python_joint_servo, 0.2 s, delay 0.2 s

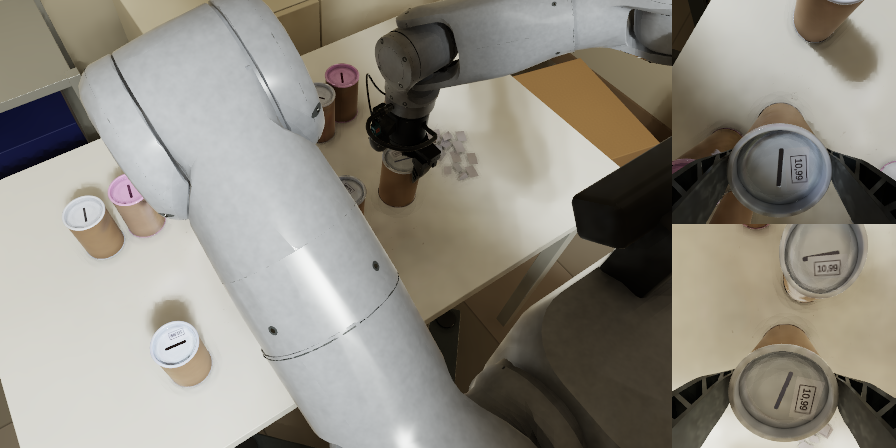R joints 6 -55 -26 -86 26 39 61, 441 -141 130, 0 -1 -100, 100 9 0, 70. L joints 143 85 -100 -95 59 -28 21, 421 163 132, 0 0 -100, 79 61 0, 71. Camera 8 273 852, 46 -29 -84, -54 -84 0
right.servo_j([0.109, -0.954, -0.454, -1.504, 0.458, 0.686, 1.072])
right.gripper.move(0.070)
left.servo_j([2.491, 1.488, -1.740, -1.658, 1.024, -0.482, 0.365])
left.gripper.move(0.071)

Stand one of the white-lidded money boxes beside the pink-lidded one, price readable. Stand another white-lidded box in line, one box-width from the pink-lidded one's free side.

right.servo_j([0.090, -0.892, -0.451, -1.718, 0.460, 0.793, 0.985])
right.gripper.move(0.058)
left.servo_j([2.454, 1.514, -1.749, -1.813, 1.228, -0.340, 0.357])
left.gripper.move(0.058)
